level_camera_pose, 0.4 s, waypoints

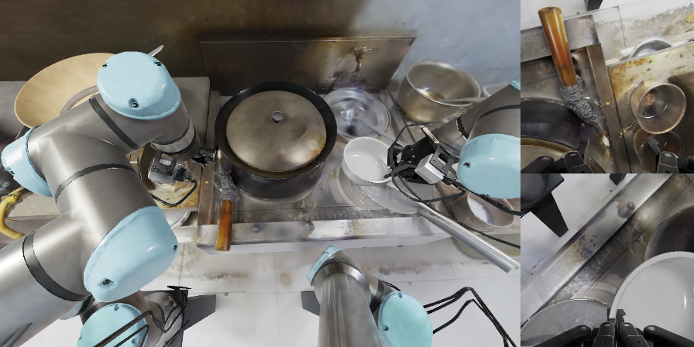R 358 490 266, -13 99 12, -72 -17 67, 3. L -170 452 286, -11 95 28, -97 -17 19, 60. Camera 753, 1 88 48, 100 -1 0
R589622316487599512428483567003 L458613322489595528403483519060

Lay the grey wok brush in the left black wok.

R589622316487599512428483567000 L480636303479597513402479497060
